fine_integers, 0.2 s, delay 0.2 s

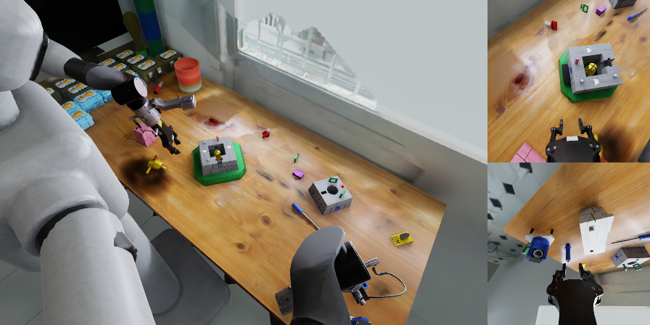R 334 -523 111, 41 -21 -89, 49 87 2, 33. L 338 162 42, 26 -23 -94, -65 -76 0, 41. Camera 49 -447 735, 45 43 -78, 69 -73 0
33411,-52329,11103,6885,25751,-1392,3308,33827,16232,4180,27959,-10223,4995,4091

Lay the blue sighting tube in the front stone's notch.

33614,-53556,10892,6509,25530,-1692,3253,33827,16256,4177,27959,-10222,5006,4152
